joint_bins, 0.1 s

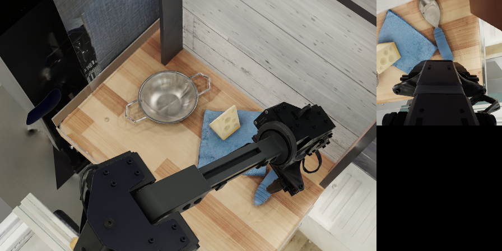R joints -13 25 3 4 75 -1, 328 -66 59, -21 12 -97, -29 -96 -6, 40. Camera 96 -122 764, 28 25 -93, 66 -75 0

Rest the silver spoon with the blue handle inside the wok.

129 128 128 123 126 120 182
